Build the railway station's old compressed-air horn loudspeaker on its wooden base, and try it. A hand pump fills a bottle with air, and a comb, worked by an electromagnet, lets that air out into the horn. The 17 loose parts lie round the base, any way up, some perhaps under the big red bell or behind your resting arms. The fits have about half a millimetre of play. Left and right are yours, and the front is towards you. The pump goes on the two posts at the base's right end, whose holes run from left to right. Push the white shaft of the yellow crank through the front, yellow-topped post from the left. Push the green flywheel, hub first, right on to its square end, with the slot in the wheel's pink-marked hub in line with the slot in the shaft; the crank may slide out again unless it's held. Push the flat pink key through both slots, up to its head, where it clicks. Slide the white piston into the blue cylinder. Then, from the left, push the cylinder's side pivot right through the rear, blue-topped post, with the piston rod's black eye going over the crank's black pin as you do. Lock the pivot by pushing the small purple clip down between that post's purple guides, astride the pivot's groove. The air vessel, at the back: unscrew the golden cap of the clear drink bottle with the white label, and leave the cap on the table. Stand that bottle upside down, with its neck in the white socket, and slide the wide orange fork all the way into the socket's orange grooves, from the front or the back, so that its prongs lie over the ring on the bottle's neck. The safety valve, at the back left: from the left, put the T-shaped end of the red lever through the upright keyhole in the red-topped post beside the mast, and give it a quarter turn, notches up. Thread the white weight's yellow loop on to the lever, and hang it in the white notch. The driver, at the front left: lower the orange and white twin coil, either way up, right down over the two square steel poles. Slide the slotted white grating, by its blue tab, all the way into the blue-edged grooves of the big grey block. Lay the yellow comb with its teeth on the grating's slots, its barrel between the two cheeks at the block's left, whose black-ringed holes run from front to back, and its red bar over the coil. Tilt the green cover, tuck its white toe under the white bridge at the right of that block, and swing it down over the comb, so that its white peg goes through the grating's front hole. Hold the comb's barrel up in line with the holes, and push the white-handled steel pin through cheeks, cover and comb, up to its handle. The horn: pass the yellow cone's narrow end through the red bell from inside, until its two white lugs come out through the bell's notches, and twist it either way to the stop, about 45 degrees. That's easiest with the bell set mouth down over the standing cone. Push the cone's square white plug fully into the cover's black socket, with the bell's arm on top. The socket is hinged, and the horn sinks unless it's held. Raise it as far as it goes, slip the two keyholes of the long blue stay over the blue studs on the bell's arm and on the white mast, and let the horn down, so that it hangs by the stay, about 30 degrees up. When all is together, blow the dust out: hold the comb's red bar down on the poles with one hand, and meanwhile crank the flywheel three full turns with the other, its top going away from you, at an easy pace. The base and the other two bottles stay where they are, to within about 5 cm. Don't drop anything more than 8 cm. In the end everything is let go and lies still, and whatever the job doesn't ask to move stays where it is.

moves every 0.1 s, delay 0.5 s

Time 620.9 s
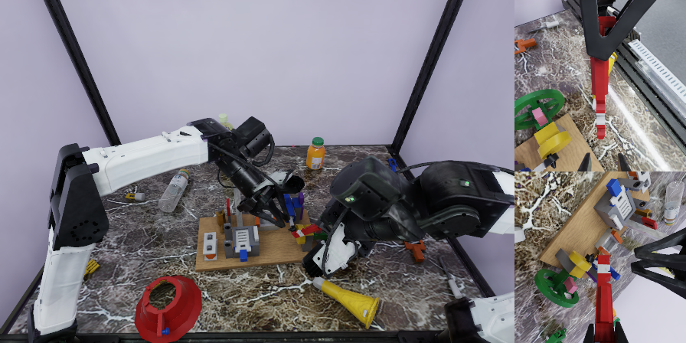C541 R531609333463576554434437542014 L515618341566563458449496414020

L501503500
L501503500
L500504500
L500504500
L497497501500500499510
L493490502501500498510
L487476503501500495507
L481463504502500492500
L478455504502500490500
R498499501501501502490 L476447503503500489500
R495497501501501504490 L477447501502501489500
R493496502501501505490 L477449500502501489500
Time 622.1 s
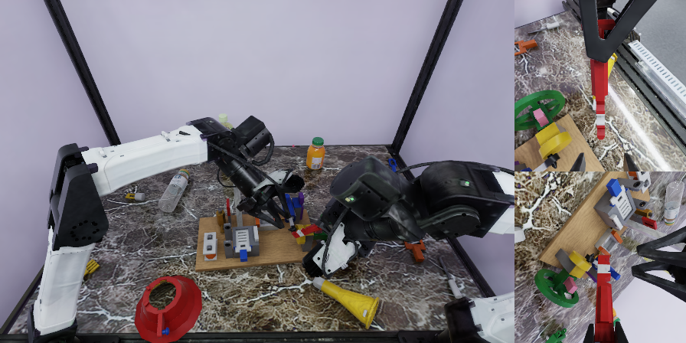C541 R531609333463576554435437542014 L515618341566563458449496414030

R493496502501501505490 L482463499501501492500
R487492505502502510490 L477468499501501490500
R480488507503503514490 L472468500501501488500
R478486507503503515490 L471470502501501488500
R473484508504504519490 L464476504502501484500
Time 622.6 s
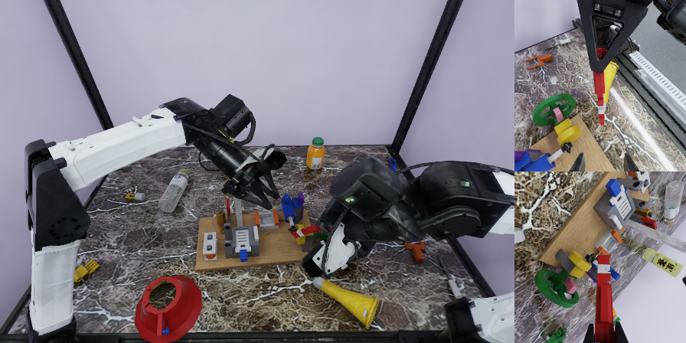C541 R531609333462575554435437543014 L508603344572557461450504413030

R469483509504504521490 L460484503503502482500
R473486509503504519490 L467494501502502484500
R470485510503504521490 L475493504504502484500
R467483511504505523490 L482492503505503485500
R463481512505505525490 L489496501504503489500
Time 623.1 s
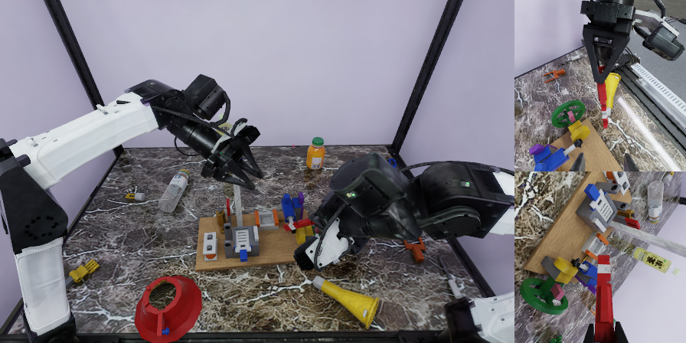C541 R526605334456570556443430543014 L499591346579549463452513413030

R464480511505505525490 L493497500503502492500
R470481510504504523490 L498497498502502495500
R475481509504504521490 L499498497501502496500
R479483508503503518490 L499498498501501497500
R482487507503503516490 L499499498
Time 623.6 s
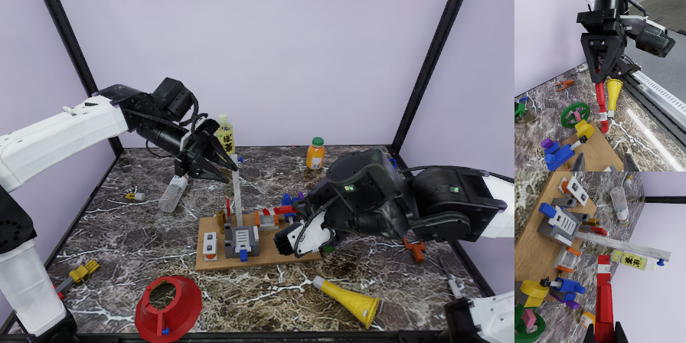C541 R517599337445557561462418542014 L487589348586537464455521413030

R485490505502502513490
R487492504502502512490
R490493503502502510490
R491494503502502509490
R491495503502501509490
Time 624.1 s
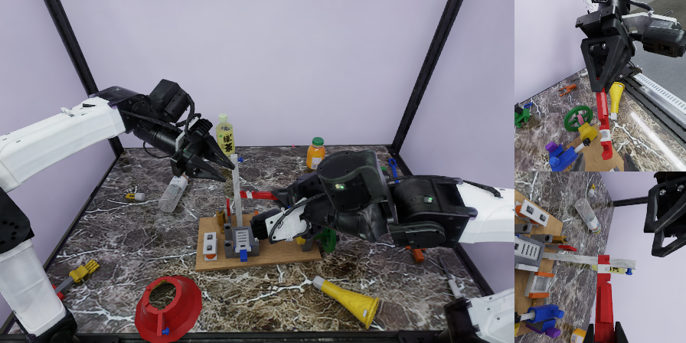C541 R507594340437541566482410540014 L486588348587534463455524414030

R491496503501501508490
R493498503501501507490
R495499502501501505490
R497499501501500504490
R498500500501500504490
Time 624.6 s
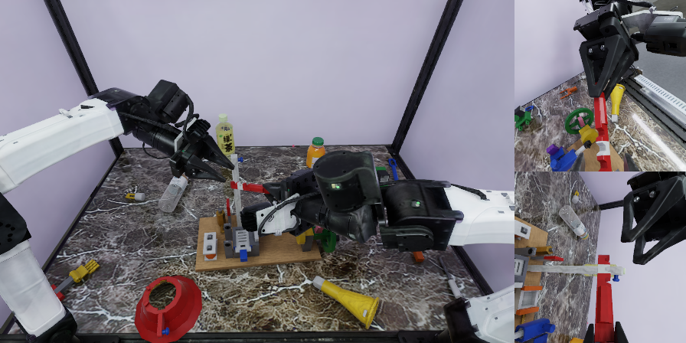C541 R503591341435534568492408538014 L486588347587532463455526415030

R498501500500500503490
R499501500500500503490
hold
hold
hold
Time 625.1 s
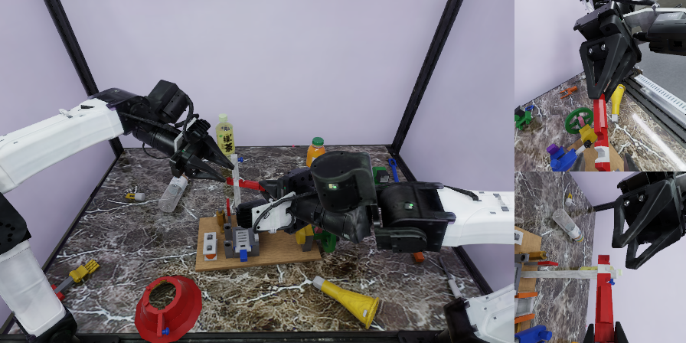C541 R501590342434531569496407538014 L486588347587532463455526415030

hold
hold
hold
hold
hold
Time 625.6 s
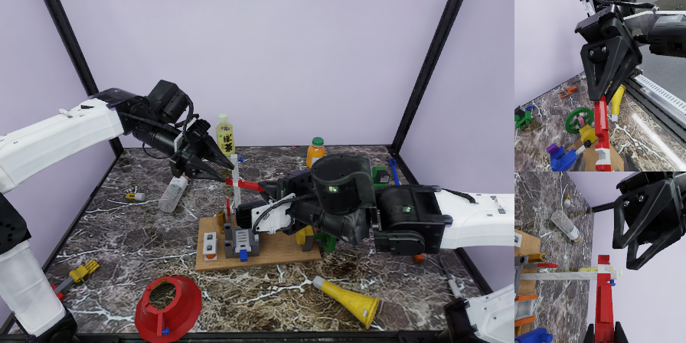C541 R501591342434529569498407537014 L486588347587532463455526415030

L503502499
L506503497
L512506495499498499500
L519507493500498498500
L522506493501497497500
L524502495502498497500
L522501499503497498500
R499498500 L520500499503498499500
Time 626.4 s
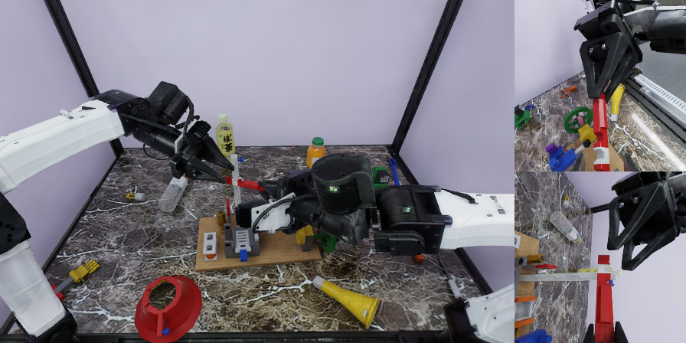C541 R501590342433529569499407537014 L486589348587532463455525414030

R498497499 L520501497
R498497499 L516501499
R499497500 L514503500502498501500
R499497500 L513503500
R499498500 L513504500
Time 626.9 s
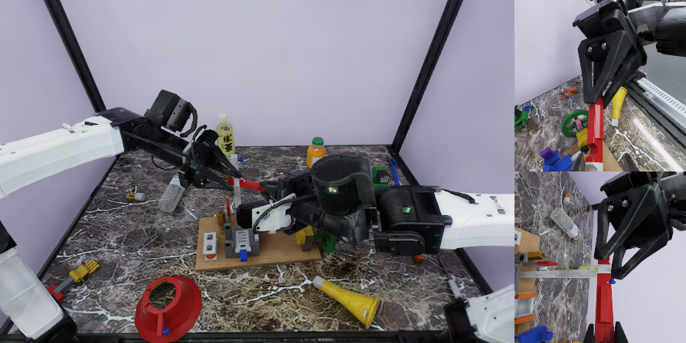C541 R502591342435530570498407537014 L492592345589529464457524413030

R500498500 L512505501
L510505501
L508506502501498502500
L507505502501498502500
L507505502
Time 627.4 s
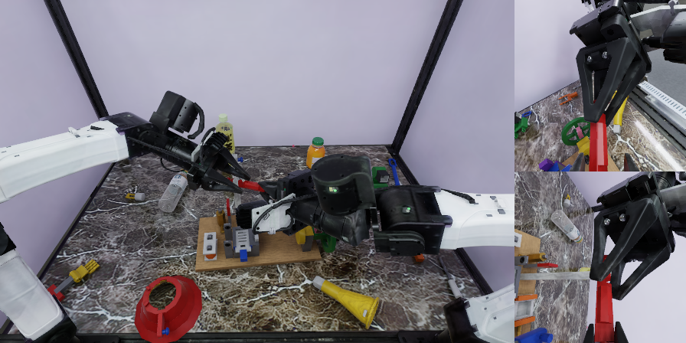C541 R501591342434529569498407538014 L495591344589528464457526413030

L507505502
L506505502
L504504502
L502504503
L501503502
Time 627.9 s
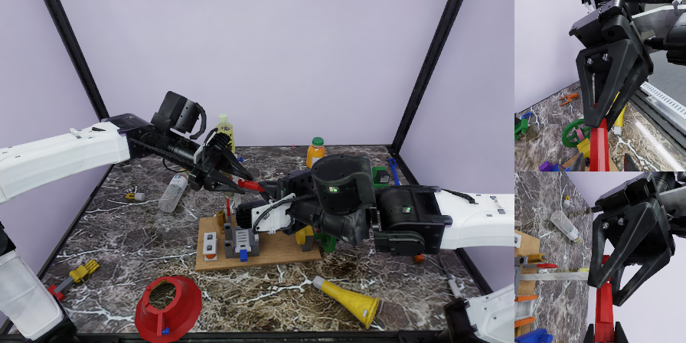C541 R501591342434529569498407537014 L496592343589528465457526413030

L501503501
L501503501
L501502500
hold
hold
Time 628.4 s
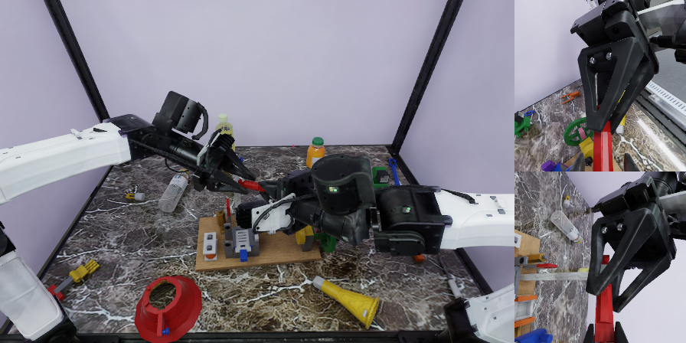C541 R501591342434529569498407537014 L497592344589530466458527413030

hold
hold
L500499499500500499476
L500499500500500499476
L500499499500500499485
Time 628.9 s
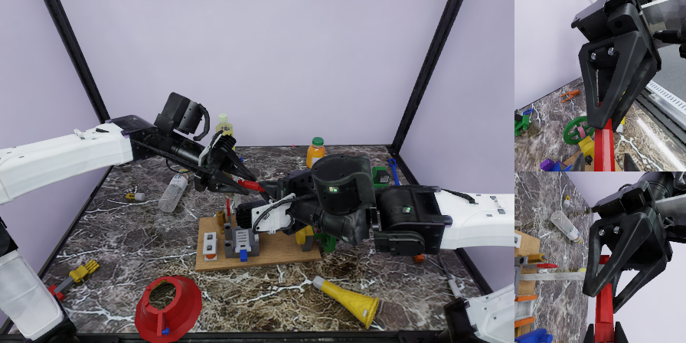C541 R501591342434529569498407537014 L497593344589530466458526413030

L499499499500500500493
L499499499500500500493
L499499499500500500493
hold
hold
hold
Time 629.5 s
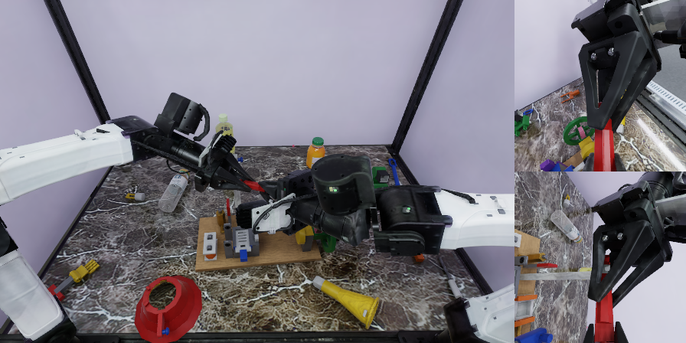C541 R501591342434529569498407537014 L498593344589530466458526413014

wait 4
R499499500500500500514
R499499500500500500514
R500499500500500500513
L499498500
L500497500
L500497500
L500497500
L500497500
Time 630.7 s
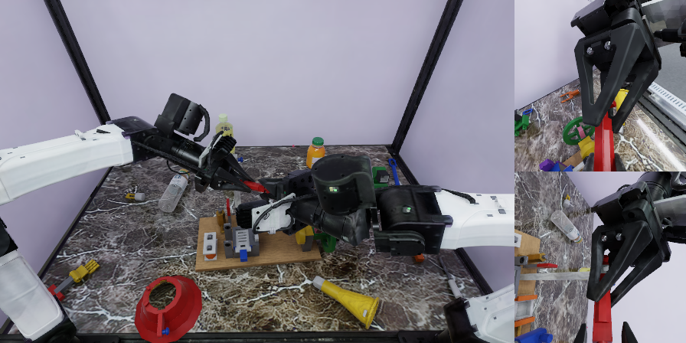C541 R501590342434529569498407537026 L498594344589530466458525413014

R502500498 L500497500
R504500496 L500497500
R509498492 L500497500
R512497488 L500497500
R514498487 L500498501
R514501490
R512507496500503497500
R511511498500503496500 L500503501
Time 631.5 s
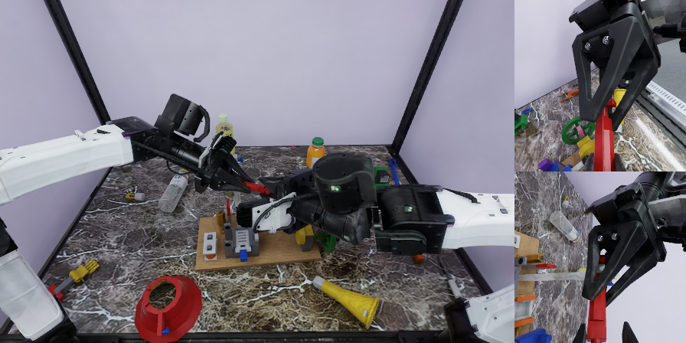C541 R501590341433529569499407537026 L497594344589530466458525413014

R511512498500504496500 L500503501
R513511496500503496500 L500503501
R513512495499503496500 L500503501
R512516497499503495500 L500502501
R509520499499503494500
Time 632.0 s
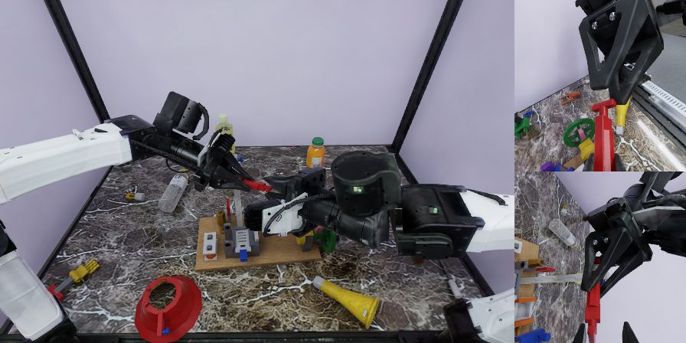C541 R504585337430526567500407537026 L497592343589529466458526413014

R506523501499503493500
R505523501499503493500
R504522501499503493500
R504522501499503493500
R504520501499502494500
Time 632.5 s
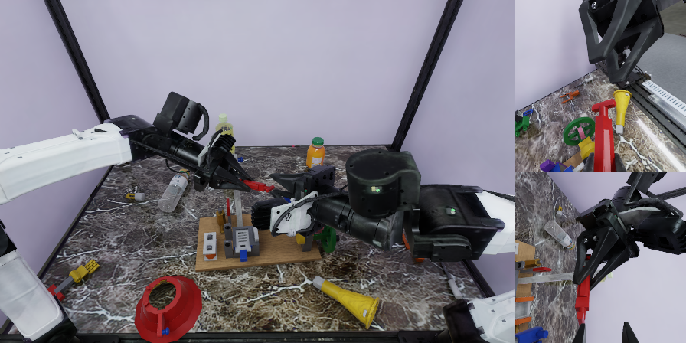C541 R506582335430523567503407536026 L497592344589530466458526413014

R503513501499502496500
R501507501
hold
hold
hold
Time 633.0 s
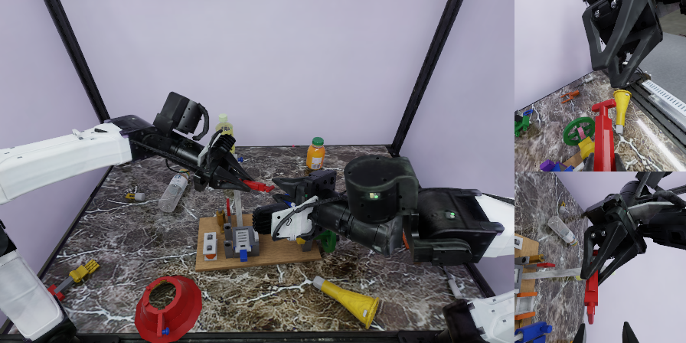C541 R507586335432527568500407536026 L497592344589530466458526413014

R498500500
hold
R498500500
hold
hold
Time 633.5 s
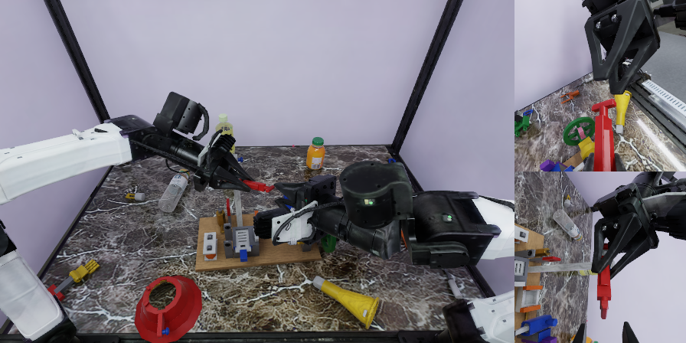C541 R508587335434528569499407537026 L497592344589530466458526413014

R499498500
R499497500
R499497500
R503497501498501501500 L497500505
R507497502496503502500 L493500510498500500490
R516497504492507505500 L486505517493498502490
R525495506488511507500 L479507524488497503490
R534492509485515509500 L475514523482495505490
R541488511483518511500 L474520517477495506490
R545489513482521512500 L474525511474495506490
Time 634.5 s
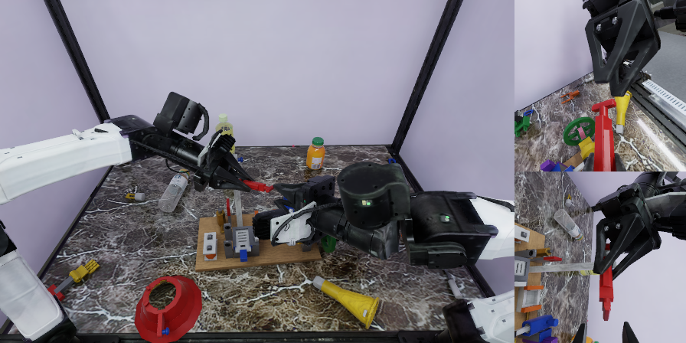C541 R508588335434529569499407538026 L497593344589530466458526413014

R547493515481522511500 L474529508471495507490
R546497514481522510500 L473534509468494507490
R547499514480522509500 L473534509467493508490
R547499512480521509500 L472533509467493507490
R548499511480521509500 L472529509467492507490
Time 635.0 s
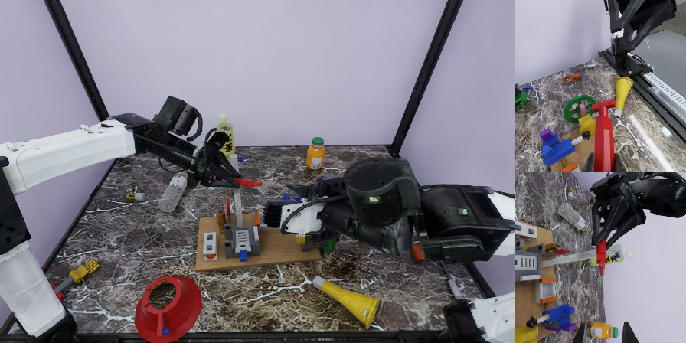C541 R515588336439535572510414550026 L490600353589533469464511407014

R547500509480520509500 L470525509467492507490
R546501507479519509500 L469522509467492507490
R544506506479518509500 L469519510468492506490
R544511505479518510500 L470514512470492505490
R543518503478518510500 L470511512471492504490
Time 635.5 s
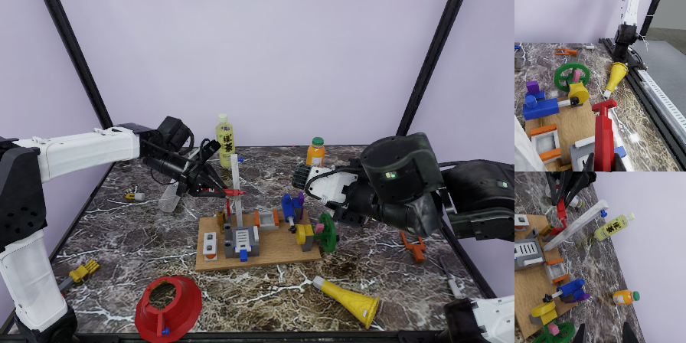C541 R528586341453545576534430562026 L481614359589533468474479406014

R542522502478517510500 L470510513471491504490
R540524501478517510500 L471511513471491505490
R538526501479516511500 L473512513471491505490
R537530499479515510500 L486514512475492504490
R536533499478515510500 L498518511479494504490
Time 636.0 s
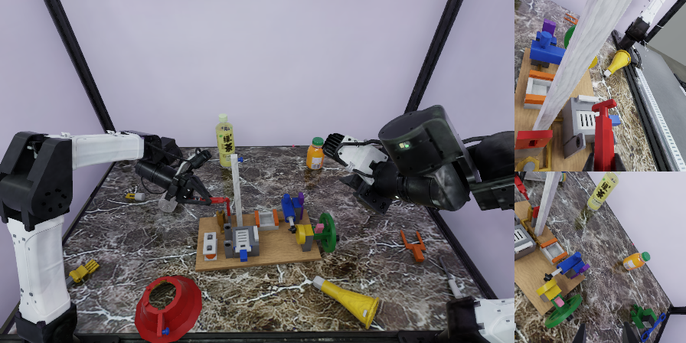C541 R543587346466557575558449564026 L469627366588534467490445417014

R535533498478514510500 L510515507485496502490
R533533498478514511500 L516512508490497501490
R530532496478513511500 L514504507495497500490
R526528495480511510500 L511498505497498499490
R518523493483507509500 L507495504497498498490
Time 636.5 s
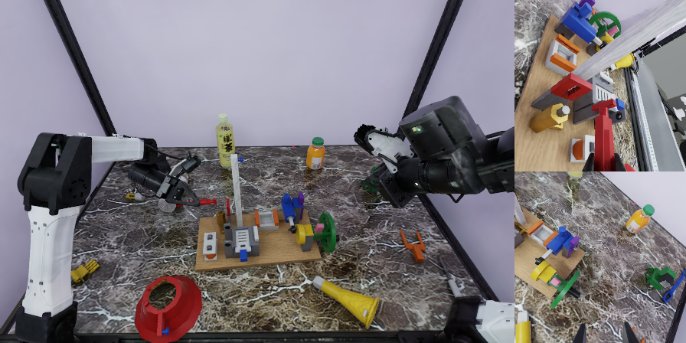C541 R559594350476569568578472556026 L460637372589531466503423436014

R513522493485505507500 L503494503497498498490
R510522493486503506500 L503494503497498498490
R510519493487503505500 L503494502497498497490
R509517493489503505500 L503494502498498497490
R507515493490501504500 L503494502498499497490
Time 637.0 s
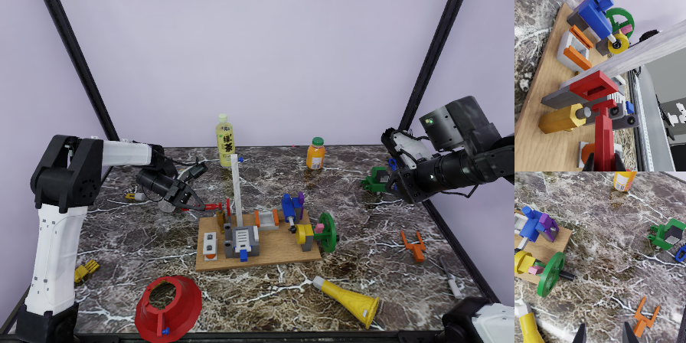C541 R573603354482580558592493539026 L463642373588532466507418443014

R504513492492500503500 L502495502
R504512493492500503500 L501497501
R505513493492500502500 L500499498
R507513493491501503500 L500500497
R505512492492500502500 L499501497
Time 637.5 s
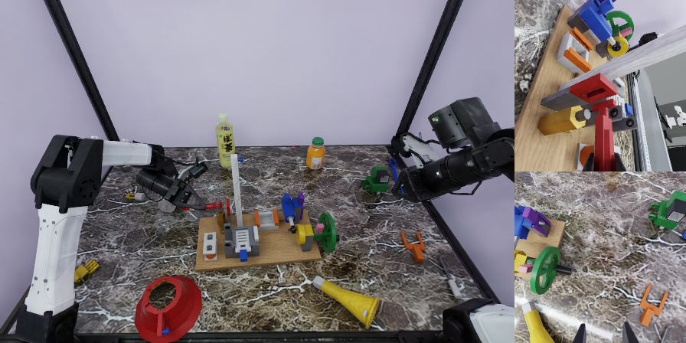C541 R578607355481584550595503531026 L463642374589530466507417444014

R502510491494498501500 L499501498
R499508491495497501500
R499507491496497501500
R499507491496497501500
R499507491496497500500
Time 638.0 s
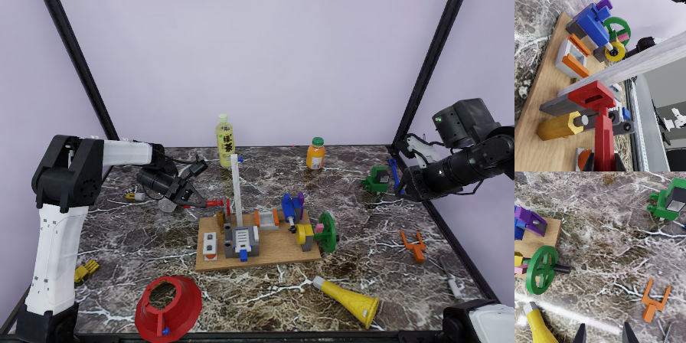C541 R580609355481586547596507526026 L463640375590528467506417445014

R500506492496498500500
R500503494
R500501497
hold
hold
